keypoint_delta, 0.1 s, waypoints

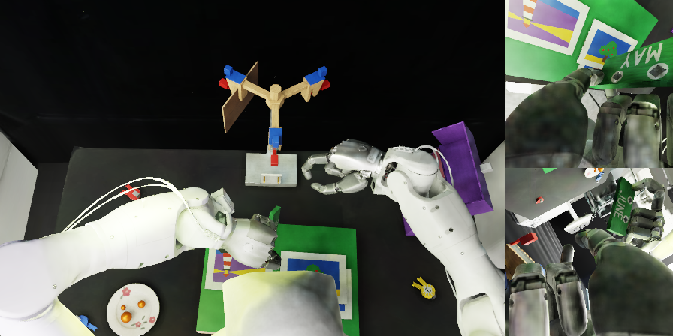R 126 936 432, -72 66 -22, 45 22 -86, 12, tips -43 -87 194, -40 -103 193, -22 -77 99, -1 -79 92, 17 -86 81. L 27 986 284, 34 89 29, 90 -23 -37, 8, tips -40 90 191, -40 105 192, -20 76 100, 0 78 94, 19 84 83. Camera 1232, 0 90 45, 100 1 0

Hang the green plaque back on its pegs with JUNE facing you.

R453476493509511493521514490t500499500i500501500 L501500500492502504507499498t500500500m500500500
